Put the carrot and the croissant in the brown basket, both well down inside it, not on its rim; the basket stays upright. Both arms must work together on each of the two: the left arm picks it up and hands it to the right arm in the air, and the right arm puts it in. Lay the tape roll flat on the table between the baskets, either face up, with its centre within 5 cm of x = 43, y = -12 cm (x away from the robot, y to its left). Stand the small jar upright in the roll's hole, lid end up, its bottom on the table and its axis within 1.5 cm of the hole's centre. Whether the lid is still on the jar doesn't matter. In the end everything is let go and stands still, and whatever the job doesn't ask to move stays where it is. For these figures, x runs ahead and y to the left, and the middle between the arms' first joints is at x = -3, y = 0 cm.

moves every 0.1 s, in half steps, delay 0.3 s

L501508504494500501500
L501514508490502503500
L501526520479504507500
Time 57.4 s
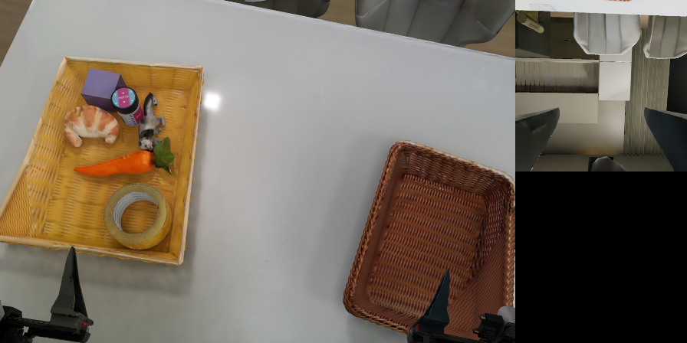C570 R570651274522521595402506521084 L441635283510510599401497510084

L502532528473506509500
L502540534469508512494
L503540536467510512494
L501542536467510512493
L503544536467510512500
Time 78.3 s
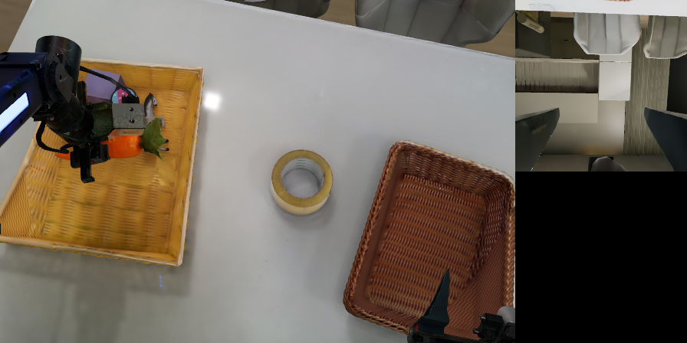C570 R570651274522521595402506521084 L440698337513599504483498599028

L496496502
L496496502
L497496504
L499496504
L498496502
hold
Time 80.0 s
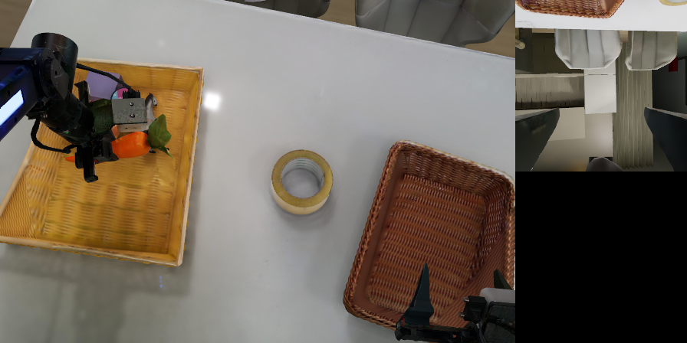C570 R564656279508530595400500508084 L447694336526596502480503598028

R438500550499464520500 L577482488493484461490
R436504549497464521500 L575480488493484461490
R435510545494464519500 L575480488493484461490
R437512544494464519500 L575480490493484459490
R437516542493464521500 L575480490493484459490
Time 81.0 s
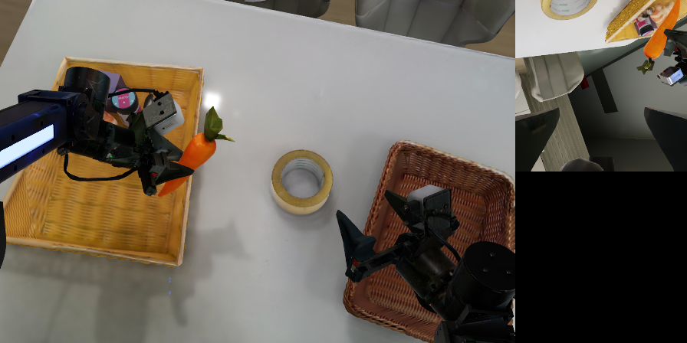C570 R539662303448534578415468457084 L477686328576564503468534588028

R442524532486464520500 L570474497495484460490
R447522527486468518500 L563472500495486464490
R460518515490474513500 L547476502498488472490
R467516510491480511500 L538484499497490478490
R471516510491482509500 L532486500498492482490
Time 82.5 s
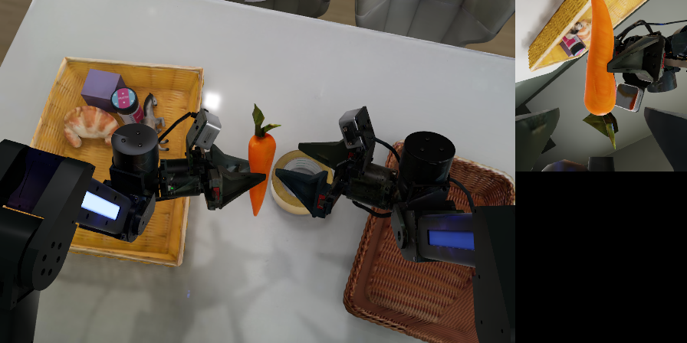C570 R517669322411523540454445430084 L503679323597519516476560576028

R497510494 L501498504
R497508494 L501500504
R497508494 L501500504
R499506496
R499504496
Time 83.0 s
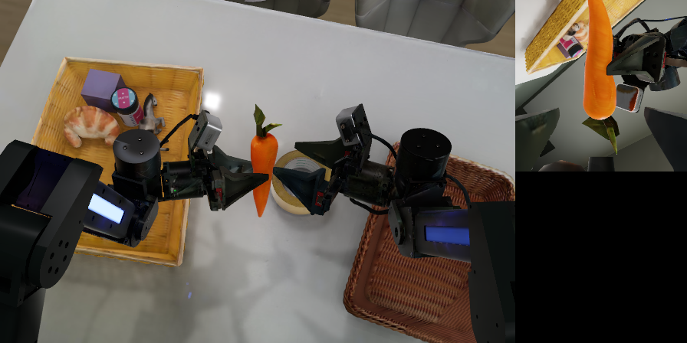C570 R516670322410522539456443431084 L504678323597517517476561575028

hold
hold
hold
R489504505
R477506511
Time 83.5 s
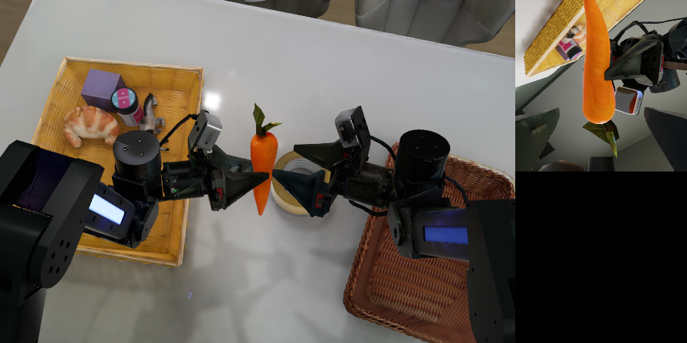C570 R516671322410522538457442431084 L504678324597516519475560576028

R470506516
R472506518500502498500
R478506517
R484506514
R485506512
R487502512
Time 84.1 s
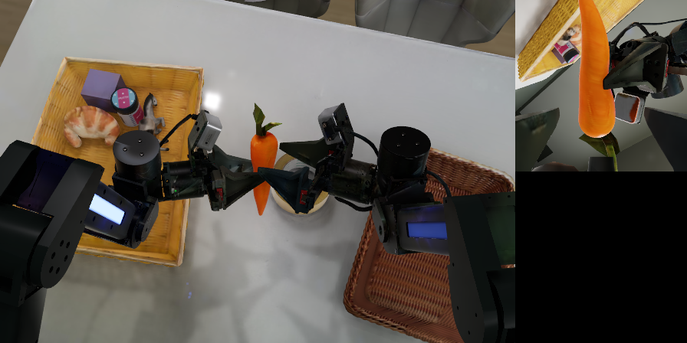C570 R510672324409522536458442431084 L504678324597516519475561576028

R489502511
R489502509
R493502509
R495502509
R497502508
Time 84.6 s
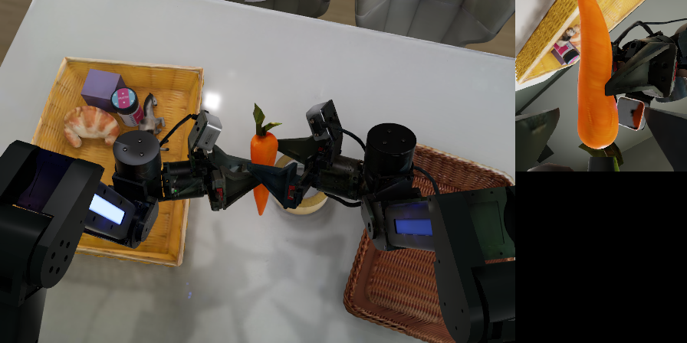C570 R507673325410523536457441431084 L504678324597516519475561576028

R497502506500504498460
R499500504502504498460
R501500506502504498460
R502498504502502498469
R500496502500500500481
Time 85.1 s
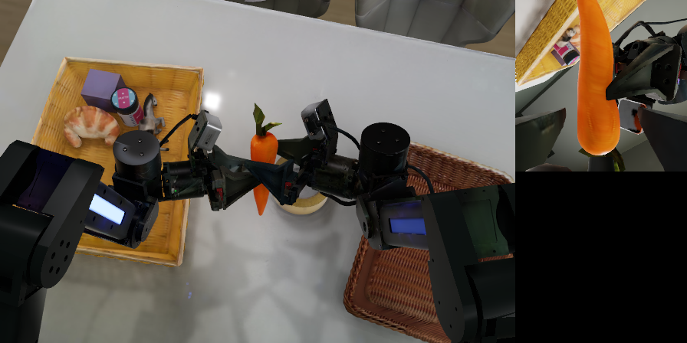C570 R505674326410523537457441431061 L504678324597516519475561576028

R500496502500500500484
R500496502500500500484
R500498502500500500484
hold
hold
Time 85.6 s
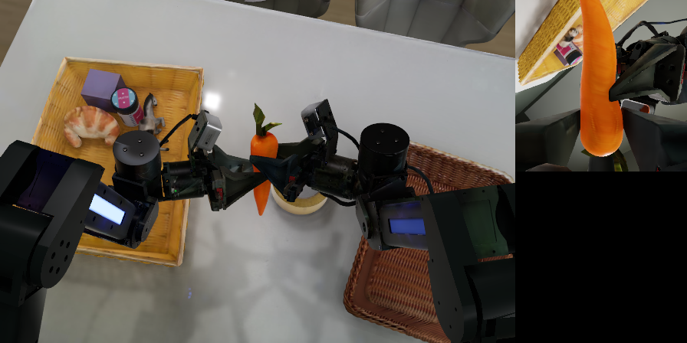C570 R506674326410524538456441432037 L504678324597516519475561576028

hold
hold
L500500500502500502524
L500502500502500502524
L500500500500500500518
hold
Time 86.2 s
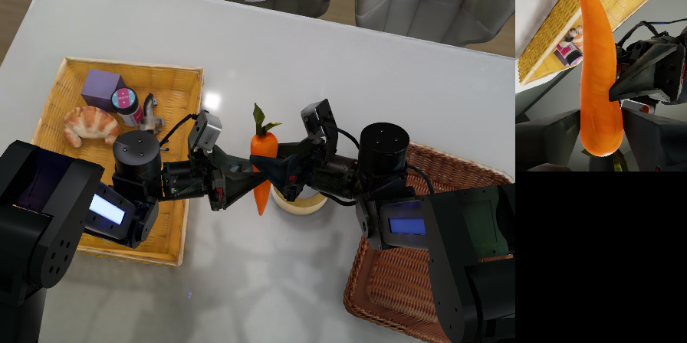C570 R506674326410524538456441432037 L504678324597516519475560576033

L502496500
hold
hold
L477496497
L453494492
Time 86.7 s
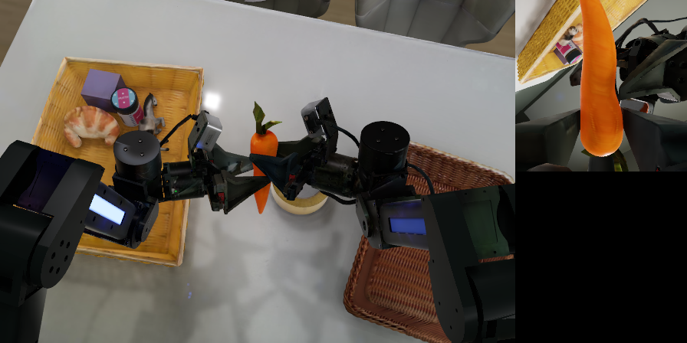C570 R506673326410524538456442432037 L504679324597517519475560576051

R509500495 L431492495504502503500
R517498492 L423494496507504507500
R523494491 L423496494507506509500
R515494494 L449502492503504506500
R534500484499498490490 L454508504508508513500
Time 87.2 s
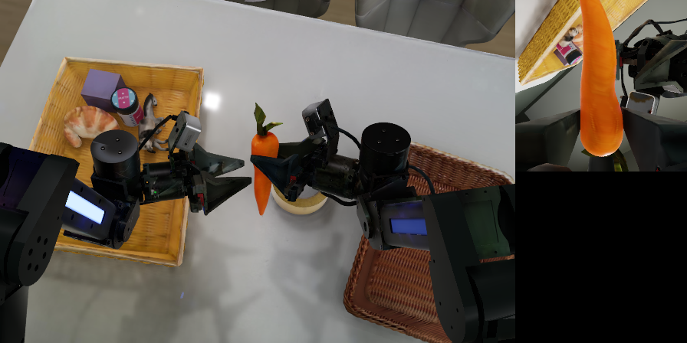C570 R507674326411524538456441432037 L495677323597517519474560576051

R555504473496498482490 L449514513513512523500
R559506472496498482490 L445512515513510523500
R553518469491498475490 L443520511513512527506
R550526463488496467490 L440524516516516530506
R539522475491498473490 L451520510513512523500
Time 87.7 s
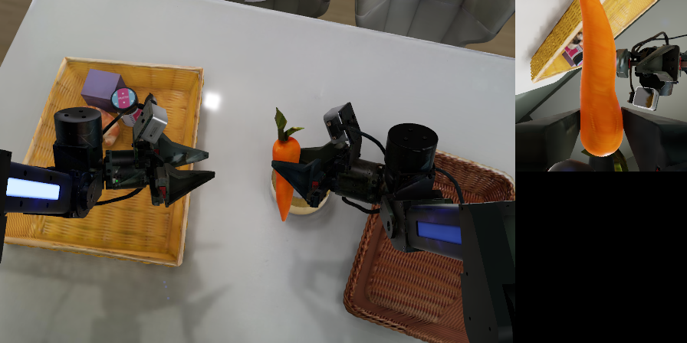C570 R515672323412530538452443433037 L482677326595527517471551581051

R543524474491498473490 L448522505511512525500
R549526472490496467490 L443522513514514528500
R541518477492498473490 L451514512511510523500
R541520475491496473490 L447518509509510523500
R549522470488496469490 L443520515511512527500
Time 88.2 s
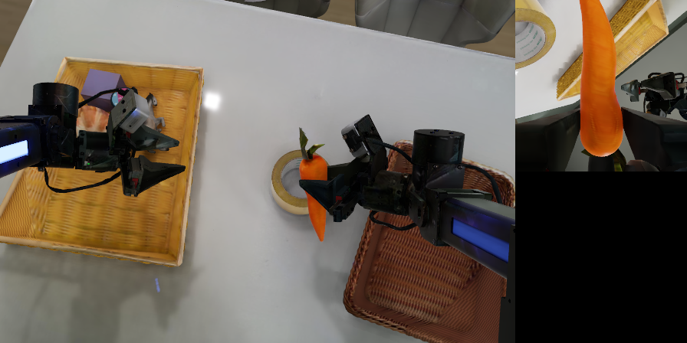C570 R525676317420550533442449437037 L471680331589544513471534589056

R541516477491498475490 L453514510511510521500
R543518474491498473490 L449514511511510521506
R549520470488496467490 L444516517511512527506
R541516477491498473490 L451514512509510521500
R543516474491498473490 L447514511509510521500
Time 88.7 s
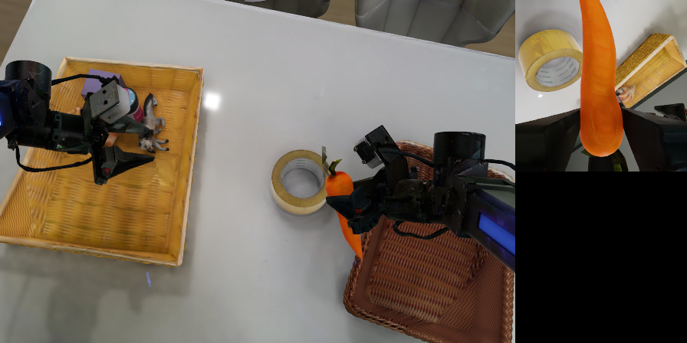C570 R535679312432567528433458439037 L459683335580559512473517595057

R551520469488498469490 L441518516511512525500
R541516475489498475490 L453514512509510521500
R543516472489496473490 L449514513509510521505
R551516471488496469490 L443516515511512525505
R543512474491498475490 L453512510509508521500
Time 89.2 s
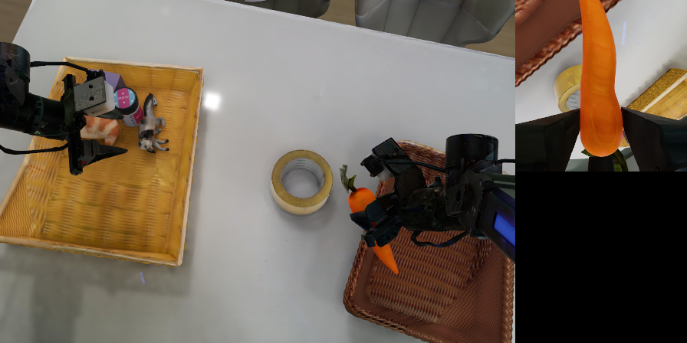C570 R544683307449583522425469441037 L447686341568572514479501598061

R543514474489498473490 L449514513509510521500
R551516469488498469490 L444516519511512525500
R541514473489498475490 L453514512508510519500
R543514472489498473490 L449514511509508521500
R545514470489498473490 L449514515511510523500
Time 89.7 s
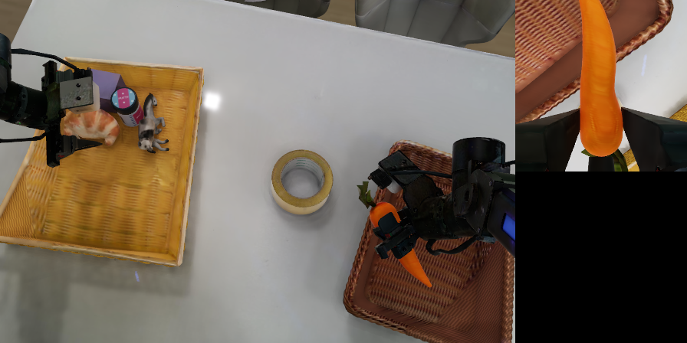C570 R553687303467593516421482441037 L436689346555582518487487598065

R543514470489498475490 L454514516511510521500
R537510473489498479490 L457512513508508517506
R529508478490498481490 L465512509506506513506
R526508479490498483490 L471510508505506511500
R522508481492500487490 L474510505503506510500
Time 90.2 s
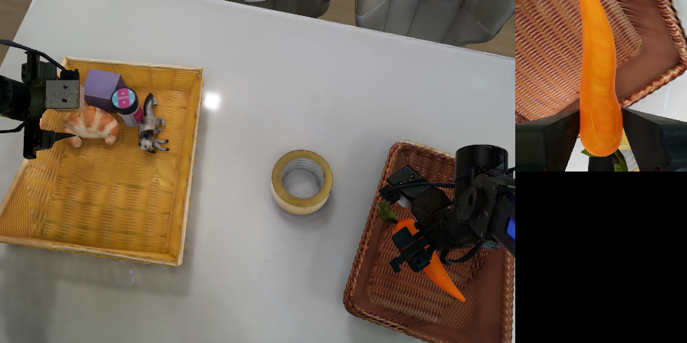C570 R562690298486599509419494441037 L425692350541588524498475597066

R518508482493500489490 L480508503503504508500
R514506484493500491490 L484508500501502506500
R514506486495498491490 L486508500501502506500
R514506486495498493490 L484506500501502506500
R514506486493498493490 L484506500501504506500
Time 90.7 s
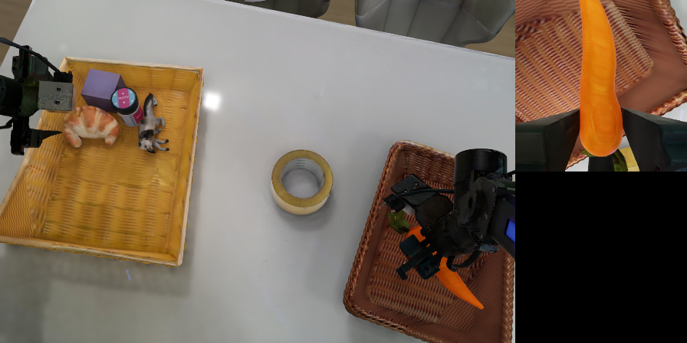C570 R567692295497600505419501441037 L419694353533590527505470595070

R511504489493500493490 L486506500
R507502491495500495490 L492506497
R503500494 L499506492
R501500494 L501506490
R499500494 L501506490
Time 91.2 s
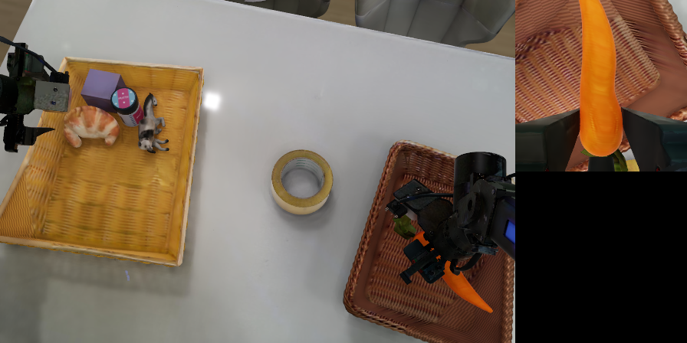C570 R569693294503600503420504440037 L416694354529591530508467594070

R499500494 L501506492
R499500494 L501502496
R499500496
hold
hold
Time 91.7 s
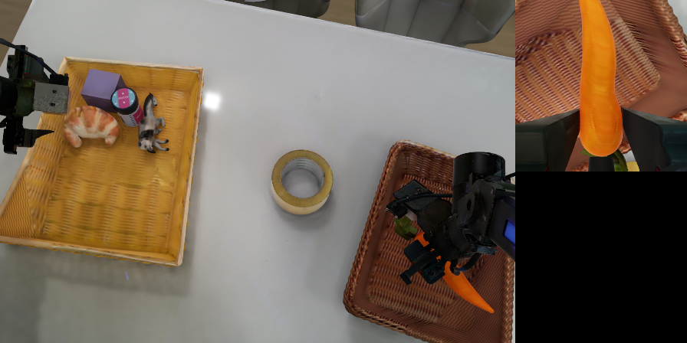C570 R570693294503600502420504440037 L416695353530591528508469595070

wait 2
R500514500 L506514503
R502530500 L511528505
R502554500 L520552514502498500500
R504568501 L527564521
R504548501 L520546516
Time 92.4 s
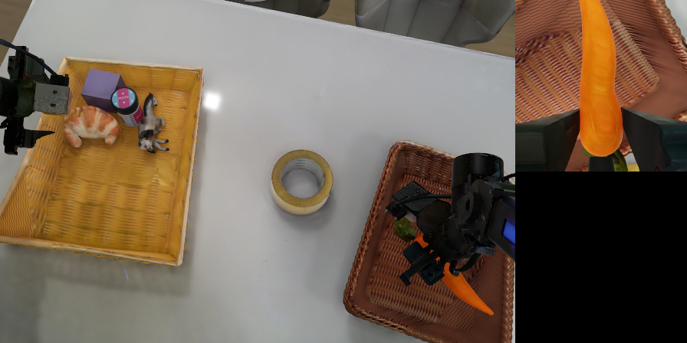C570 R569695293503600501420503440037 L416696353530591528508469595070

R505548505 L516544518
R503560506 L515550526
R502546504 L516544516
R502528504 L513530506498496502500
R502520504 L506516513
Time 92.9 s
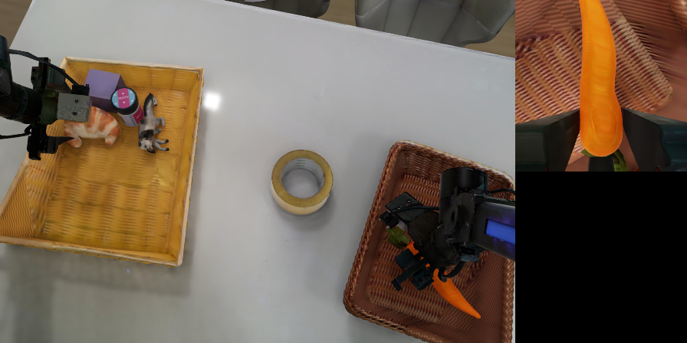C570 R570708293503600501420503441037 L421708357531591528508468594070

R502518502 L504516512
R502512502 L505514505
R502506502500498500516 L501506504500498502462
R502502502500498500516 L499500504502498502462
R502502500500498502512 L499500504502498502474
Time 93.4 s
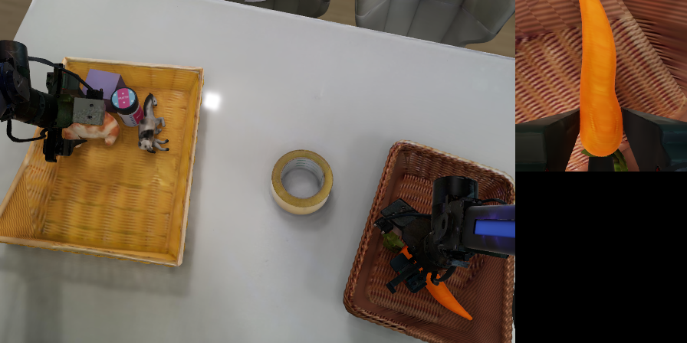C570 R570714293503600501420503441037 L424715358530591528507468595070

L498500502500500502482
L498498502500500502482
L500500502500500502482
hold
R498480500 L498488498
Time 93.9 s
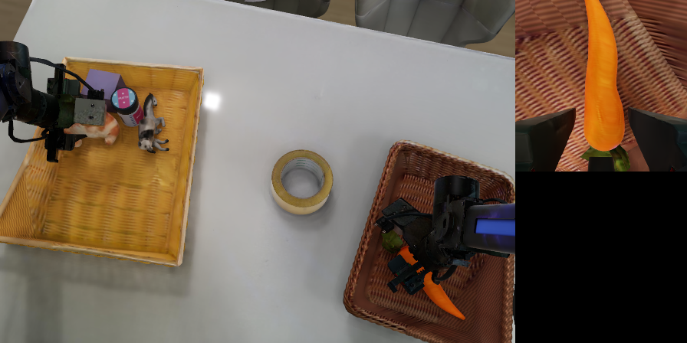C570 R570715294503600501420504440051 L424715359530591529507468594051

R500458500 L495476495
R500424498 L491444491
R497402494 L485418492
R490398483498500500525 L481406490
R485404474498500500525 L480406486
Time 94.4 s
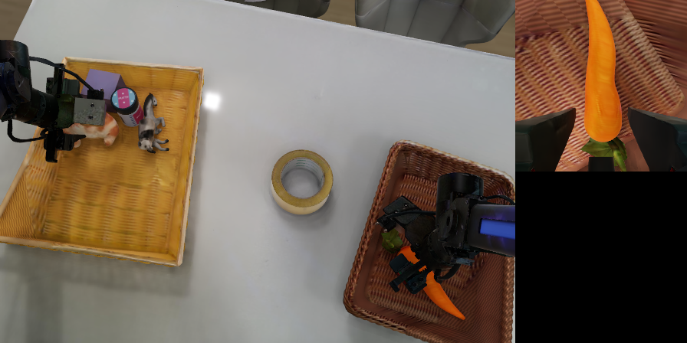C570 R570710294503600502420503440051 L424713358530591528507469595051

R485430476498502500522 L488432485
R489452479496502501510 L493454489
R495478489498502500506 L497480492
R497490494 L499492494
R500496500 L500494498
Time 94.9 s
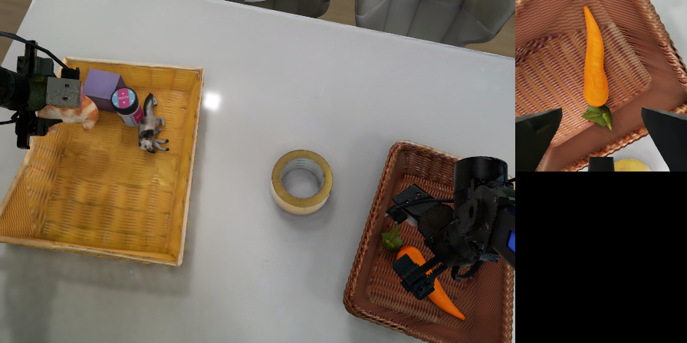C570 R568689291503600502420504440080 L420694356528591529506468594051

R500496502 L500494500
R500496502 L500492500
R500496502 L500492502
R500496502 L500494502
hold
hold
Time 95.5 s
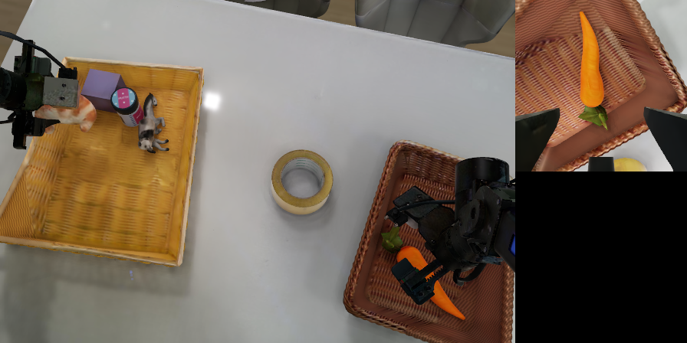C570 R568688289503600502420503440083 L420693355529591528506469595051

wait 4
R493498505501500504500 L511500495497498494490
R487496510501500510500 L521498491495496491490
R472494520503502522500 L548496482487490479490
R461494525504502532500 L569492475482486472490
R455492528505504538500 L583490469480486466490
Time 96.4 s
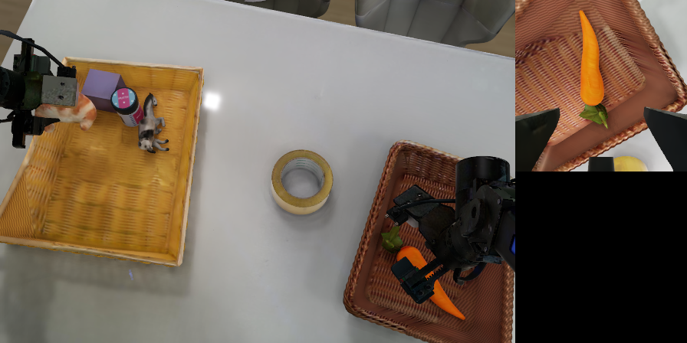C570 R567687290501600503420502440083 L421692355532591528506469595051

R453490528507504537500 L583490469477484465490
R466494518506502528500 L556492479483488476490
R466494518504502528500 L558492479485488476490
R461492527506502531500 L565490476482486472490
R469494522505502526500 L556490483487490475490
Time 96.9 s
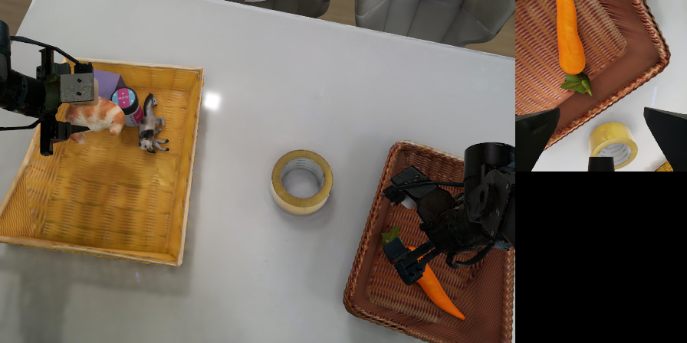C570 R560684296478597507420486442083 L434690350547586520492481598051

R467492522506502528500 L559490484487488475490
R463492527506502531500 L564488480484486472490
R469492522505502526500 L557490485487490475490
R467492522506502528500 L560488484485490476490
R461490527506502531500 L564488480482486472490
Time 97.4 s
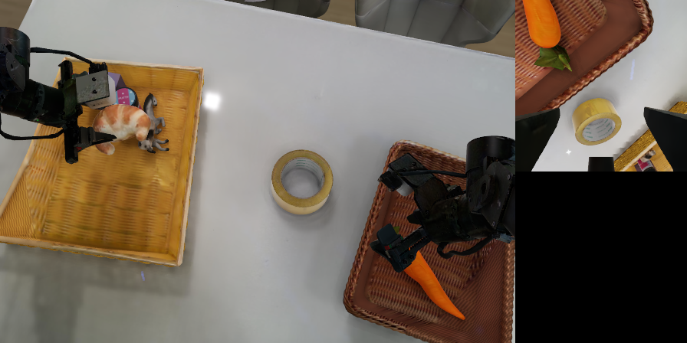C570 R553683300459591510423472443083 L446688345561578515481496598051

R469492524506502528500 L554490483487488475490
R467490524506502528500 L559490484487488475490
R461490529506502531500 L564486482484486472490
R469492522505502526500 L555488487489490477490
R467490522508502527500 L557486487489490475490
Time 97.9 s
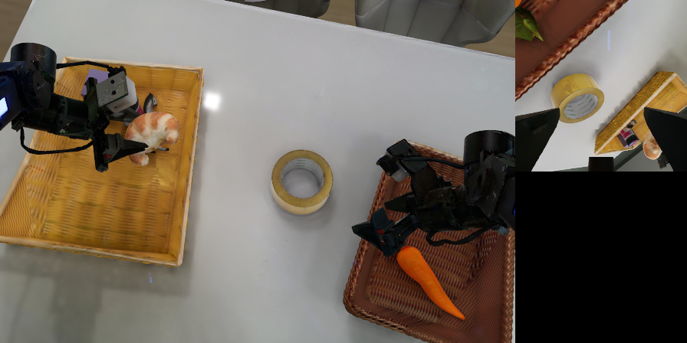C570 R547681305441579515429458443083 L458686341574566512473512595051

R461488529508502533500 L562486484484488472490
R469492524508502527500 L555488487487490475490
R469490524508502527500 L559486486487490475490
R463488527508502531500 L560484484486486472490
R468492520505500526500 L553486489489490477490
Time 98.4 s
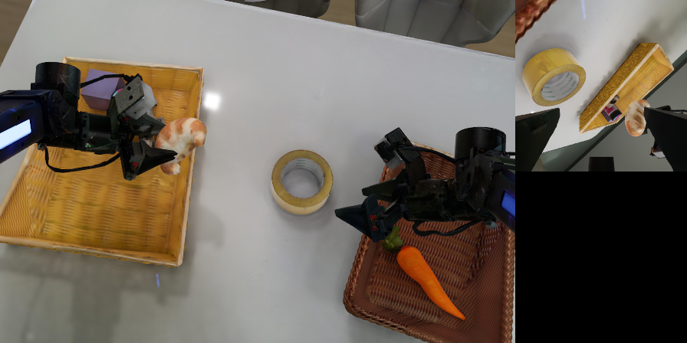C570 R539679311424563519440445443083 L472684336585551512469532589051

R469488524506502528500 L557484491489490475490
R463488529508502533500 L561482486486486472490
R469490524508502527500 L553484487491490477490
R469490522506502528500 L555480491491490475490
R469488524506502528500 L553484489487486473490
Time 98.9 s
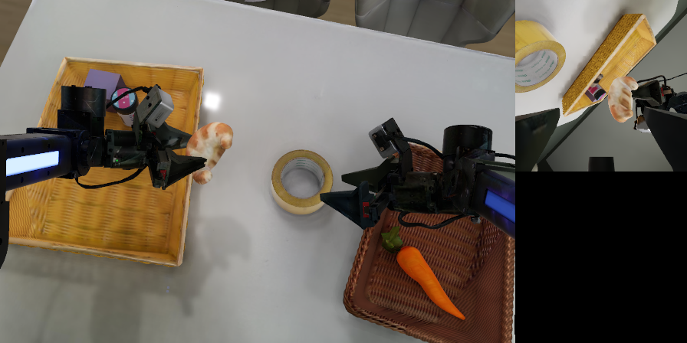C570 R533678316415547523450436442083 L482683332592537515467547582051

R472492520505502526500 L551488487487488475490
R476490519507502521500 L545486492492490481490
R480492519506502519500 L534486498494488485490
R482494514506500517500 L532490496494488487490
R485494512504500514500 L526490497494490487490
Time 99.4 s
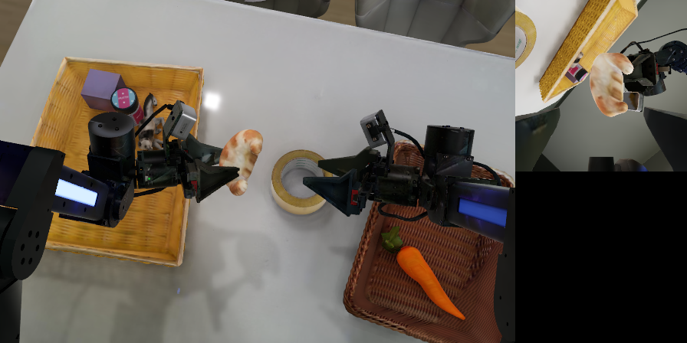C570 R526676321407527526462429440083 L494681328596521518472561574051

R489496509504500512500 L518492500496490488490
R491498505503500510500 L514494500499492492490
R493498505503500508500 L514494500499492494490
R493498505503500508500 L516494500499492494490
R493498505505502507500 L516494498499492492490
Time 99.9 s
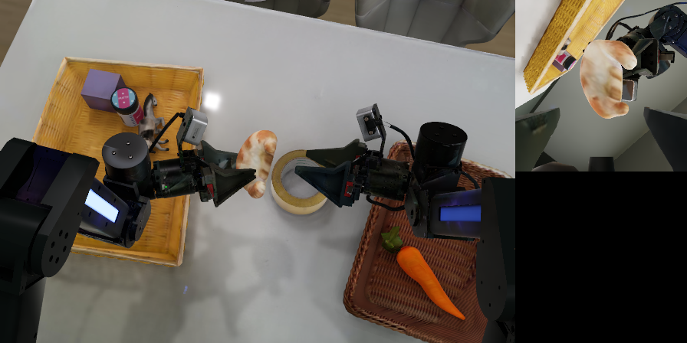C570 R523675324405516528470427439083 L500680326597513522475568569051

R493500505505502505500 L512494500499494492490
R496500502 L506494501501494496490
L502496504502494498490
R500504502 L501496504
R500504502 L501496504
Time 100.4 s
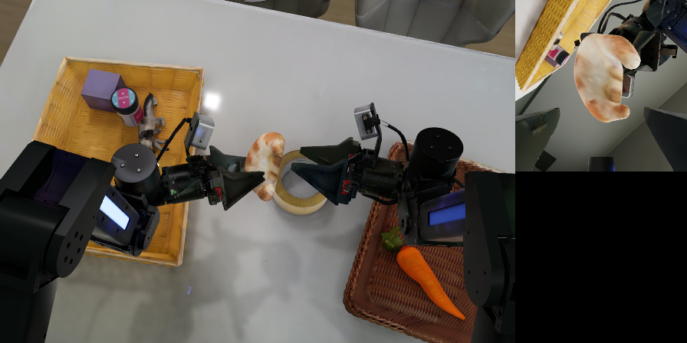C570 R521675325405510528474426438083 L503679325597509524477571566051

R502504502 L501496504
R502504502 L501496504
hold
hold
hold
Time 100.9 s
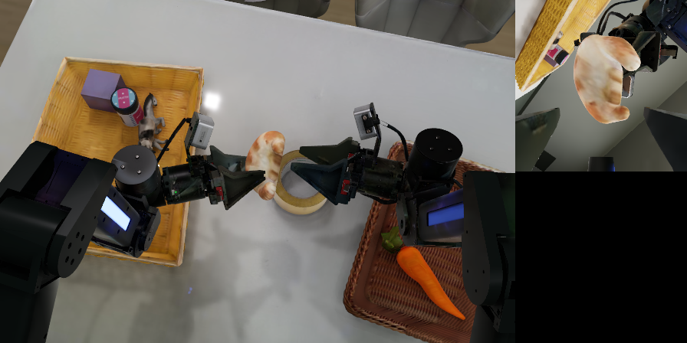C570 R521675325405510528474426438083 L503679326596509525477571566051

hold
hold
hold
hold
R484502504
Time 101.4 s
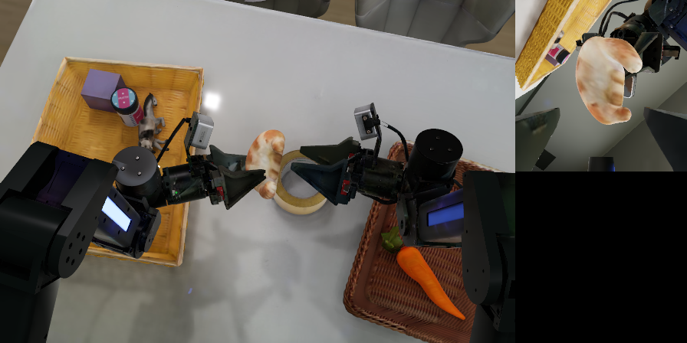C570 R521675325405510529474426438083 L503679326596508526476571567051

R469504508
R459502511
R457500512
R465500511
R473502509
R477500507
R485500506
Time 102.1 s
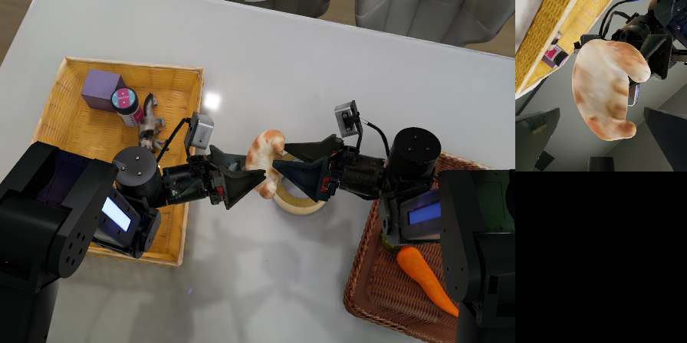C570 R514676326405510528474427437083 L503679326596508526476571567051

R487500506
R487500506
R482500504
R484498504
R488498504
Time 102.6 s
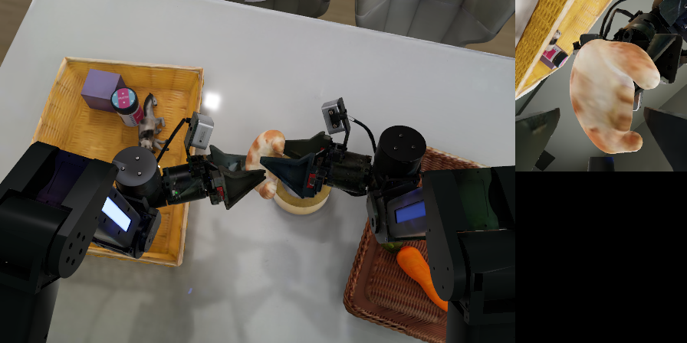C570 R510677328405510529473427438083 L503679326596508526476571567051

R490498503
R494500503498498500460
R496500501498498500460
R498500498498498500460
R498500498498498500479
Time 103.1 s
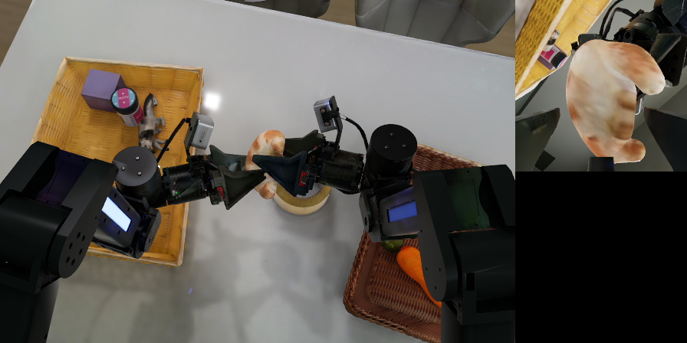C570 R507676329405510529473427437077 L503679326596508526476571567051

R498500498498498500485
R498500498498498500485
R498500498498500500485
hold
hold
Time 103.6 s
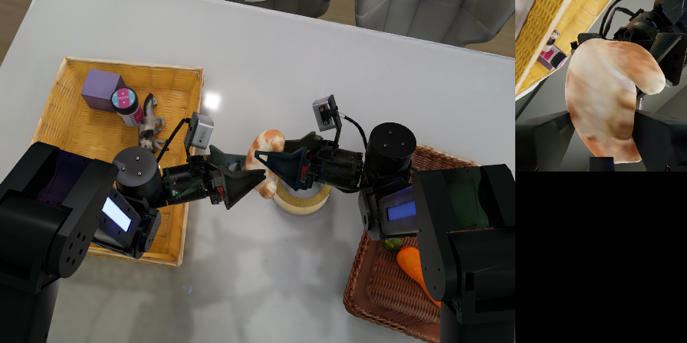C570 R507676329405510528473427438046 L503679326596508527476571566051

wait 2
L500500500502502500530
L500498500502502500530
L498500500502500500522
L498500502500498500505
hold
L498502502
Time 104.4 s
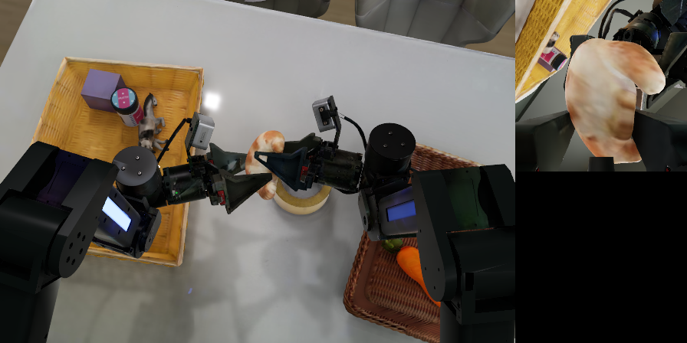C570 R507677328405511528474425439046 L503679325597508525477570567079

hold
L477502497
L454500490
R512498498 L432498490499498504500
R522498495 L428494491499498508500
R528496494 L433498492497498508500
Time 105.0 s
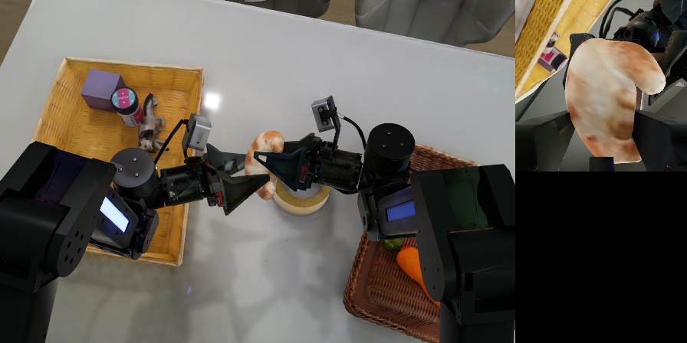C570 R507677328405511528473425439046 L501679325596509527475571566079

R547500490503498492490 L446506503492492515500
R565504486506496481490 L458510515486488520500
R561508486504496481490 L472510518488490520500
R555516485505494473490 L469516522487486522500
R555522485506492467490 L463518529483482526500
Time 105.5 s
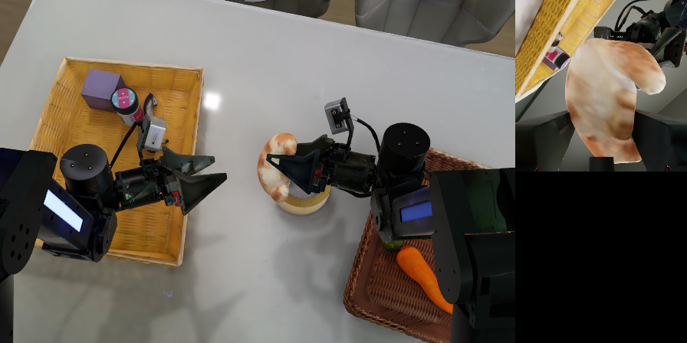C570 R513676327405513528471428437046 L485679326593517532466571561079

R559520484509492461490 L458518536482478531500
R564526484509494457490 L458520536480478531500
R560526482507494457490 L458522534480478531500
R560522484507492459490 L458520534480478531500
R561520486507492459490 L456518534480478531495
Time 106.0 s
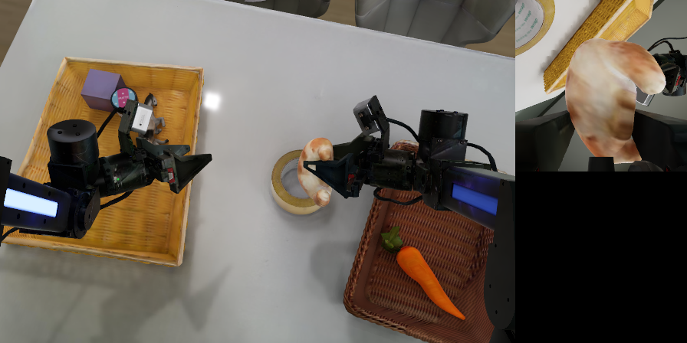C570 R527678326410535527457440432046 L477682333582539542444569546079

R561518486507494459490 L456516534480478531495
R561518488507494459490 L456516532480478531500
R563516490507494459490 L456516532479478529500
R563516488507494459490 L456516532479478529500
R563516488507494461490 L458516532479478529500
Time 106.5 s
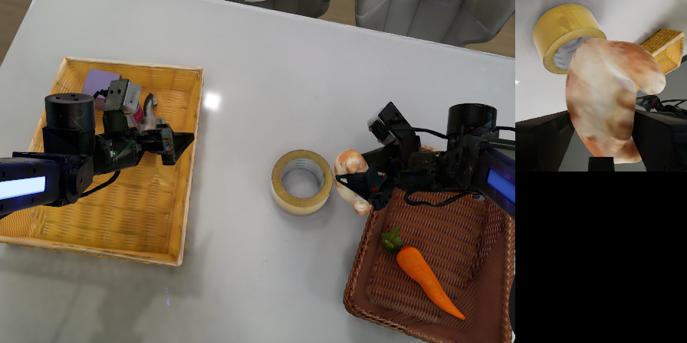C570 R540682323425561526444462426046 L467686342560564547421557524075

R563518488507494461490 L457520528477476529500
R563518488505496459490 L459520527477476529500
R563516488505496459490 L459518527477476529495
R563516490507494461490 L459518527477476529495
R565516492507494461490 L459518525477474529500
